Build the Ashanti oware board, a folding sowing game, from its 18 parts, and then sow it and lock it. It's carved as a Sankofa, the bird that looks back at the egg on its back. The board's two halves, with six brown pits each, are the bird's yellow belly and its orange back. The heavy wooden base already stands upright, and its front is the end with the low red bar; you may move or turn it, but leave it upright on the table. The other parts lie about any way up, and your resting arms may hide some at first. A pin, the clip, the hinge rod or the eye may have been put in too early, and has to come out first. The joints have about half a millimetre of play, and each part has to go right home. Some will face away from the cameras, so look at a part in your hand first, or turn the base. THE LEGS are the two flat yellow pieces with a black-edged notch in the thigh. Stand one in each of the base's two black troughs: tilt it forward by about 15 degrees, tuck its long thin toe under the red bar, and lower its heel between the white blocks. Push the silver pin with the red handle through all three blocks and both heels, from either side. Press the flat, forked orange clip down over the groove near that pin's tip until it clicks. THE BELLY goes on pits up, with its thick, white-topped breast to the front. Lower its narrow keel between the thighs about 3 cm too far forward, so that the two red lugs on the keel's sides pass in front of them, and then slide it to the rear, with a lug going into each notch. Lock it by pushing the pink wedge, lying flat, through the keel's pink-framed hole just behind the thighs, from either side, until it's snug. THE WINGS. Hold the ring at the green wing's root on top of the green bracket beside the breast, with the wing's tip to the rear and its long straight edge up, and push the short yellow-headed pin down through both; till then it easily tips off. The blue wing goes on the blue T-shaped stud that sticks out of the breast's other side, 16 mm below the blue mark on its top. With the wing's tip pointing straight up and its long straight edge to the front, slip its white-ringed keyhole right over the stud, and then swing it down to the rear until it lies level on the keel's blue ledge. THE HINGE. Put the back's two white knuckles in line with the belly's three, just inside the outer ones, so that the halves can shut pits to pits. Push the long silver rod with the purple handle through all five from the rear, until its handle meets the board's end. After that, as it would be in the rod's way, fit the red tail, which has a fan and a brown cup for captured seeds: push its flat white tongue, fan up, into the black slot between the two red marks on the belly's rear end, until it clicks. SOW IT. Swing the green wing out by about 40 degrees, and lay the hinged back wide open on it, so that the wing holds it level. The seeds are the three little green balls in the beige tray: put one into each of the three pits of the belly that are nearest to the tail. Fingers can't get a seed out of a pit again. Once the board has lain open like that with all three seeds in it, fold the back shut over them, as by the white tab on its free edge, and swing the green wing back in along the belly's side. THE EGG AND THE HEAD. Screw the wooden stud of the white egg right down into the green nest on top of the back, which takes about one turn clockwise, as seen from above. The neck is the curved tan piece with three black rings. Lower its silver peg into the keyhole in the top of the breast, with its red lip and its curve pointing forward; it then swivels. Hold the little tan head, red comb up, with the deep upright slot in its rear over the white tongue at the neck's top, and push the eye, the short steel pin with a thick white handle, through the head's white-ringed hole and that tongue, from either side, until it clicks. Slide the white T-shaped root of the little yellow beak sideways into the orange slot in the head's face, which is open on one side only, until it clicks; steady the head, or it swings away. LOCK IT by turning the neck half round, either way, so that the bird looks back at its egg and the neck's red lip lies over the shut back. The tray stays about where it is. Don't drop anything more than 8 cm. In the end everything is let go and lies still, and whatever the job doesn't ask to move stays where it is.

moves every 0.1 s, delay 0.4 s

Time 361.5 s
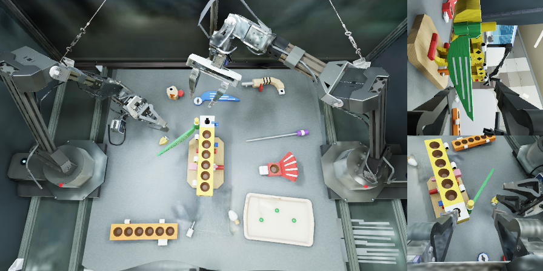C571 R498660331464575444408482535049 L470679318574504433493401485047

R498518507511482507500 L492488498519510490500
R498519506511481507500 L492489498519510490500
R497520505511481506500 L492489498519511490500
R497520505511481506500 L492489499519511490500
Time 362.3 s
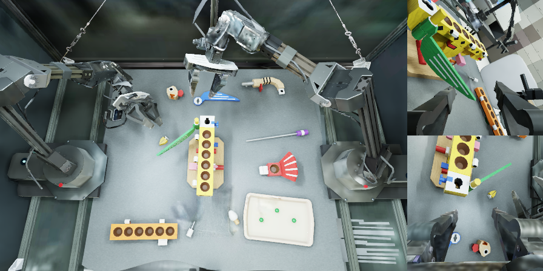C571 R498665338470584454409460486049 L464671316560522423463422449047

R497521505510480505500 L492491501519512491500
R496521504510480505500 L492490500519513491500
R496521504510480505500 L492491501519513491500
R496521504509481504500 L492491500519513491500
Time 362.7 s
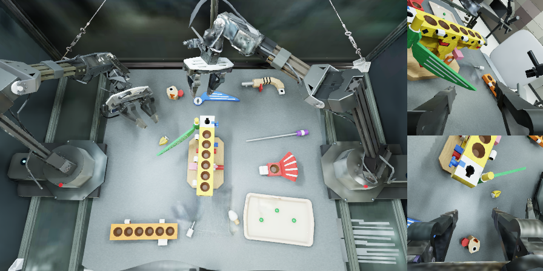C571 R498670341474588459421457457049 L460667316552534422447442439047

R496520504508481503500 L492491501519513491500
R496519503507483502500 L491491502520513491500
R497518502506485502500 L491491503519513491500
R497516500505487502500 L491490503519514491500
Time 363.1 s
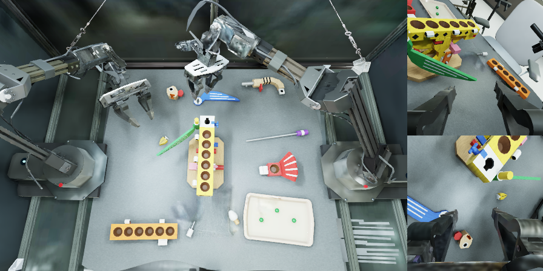C571 R498674343476590464434458438049 L457665317546545423435459437047

R497515500505488501500 L492491503519514492500
R497515500503491500500 L492491504520515492500
R497514498502492500500 L491490505519515492500
R498512497502493500500 L492489506519515493500
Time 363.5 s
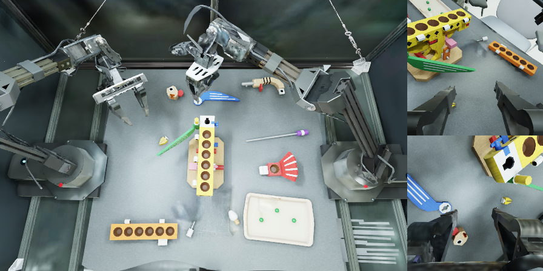C571 R497677345479592468448462424049 L453662318540557428422479440047

R498511498502495500500 L491489506520515493500
R498510497501496499500 L491488506520515493500
R499509496500497499500 L491488507519515494500
R498510495 L491488508519515494500
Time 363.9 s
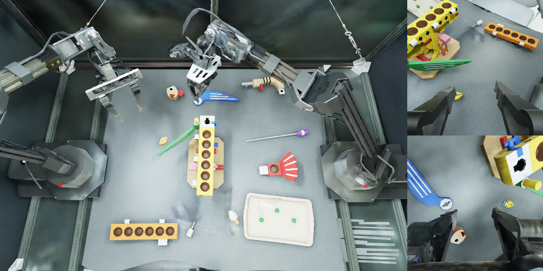C571 R497678346480593470455464418049 L448659319534569436412498452047

R498509495 L491487508520515494500
R498510496 L490486508520516495500
R498509495 L490486509520516495500
R500506497 L490485509520516496500
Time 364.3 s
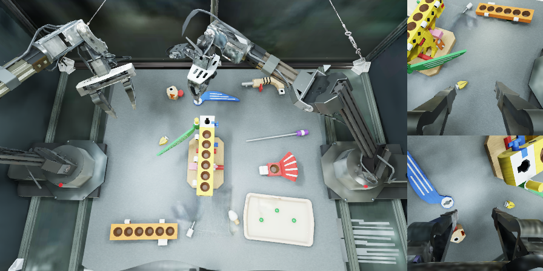C571 R497679346480594471457465417049 L444655321528581449406514470047

R500503499 L490485510520516496500
R501502501 L490483510520516496500
L490483510520516497500
L489482510520516498500
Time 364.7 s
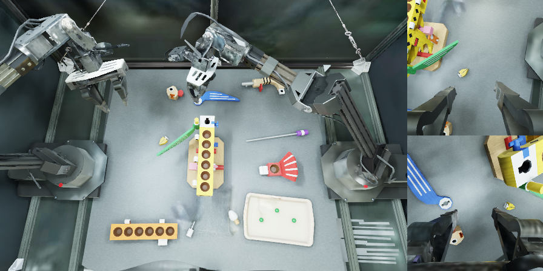C571 R496680345481594470458465416049 L439651323525589462403522488047

L489482510520517498500
L488481511520516499500
L488481511520516499500
L487480511520516500500
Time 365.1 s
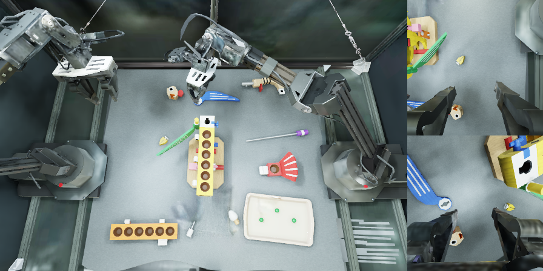C571 R496681345481594470458465416049 L434646325522595478404524511047

L487480510520515500500
L493487509514510501500
L495488508512509501500
L495489508512510501500
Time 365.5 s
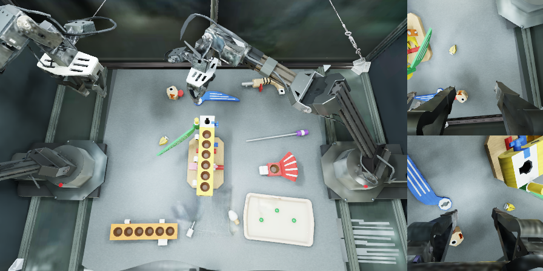C571 R496681345481594470458465416049 L428640327520598496408520533047

L495489508512509500500
L496491508511509501500
L497493507509508501500
L498494506508507501500
